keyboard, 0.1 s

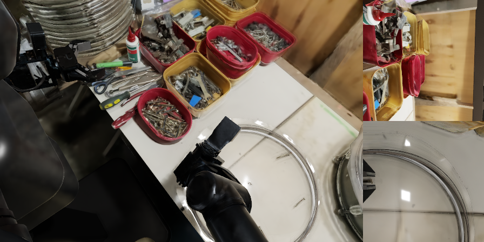R 98 693 204, 32 89 34, 73 0 -68, 12. L -232 539 464, 84 24 49, 50 -1 -86, 107. Camera 761, 0 90 43, 100 0 0

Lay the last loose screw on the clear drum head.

R> r6 x1 L> x1
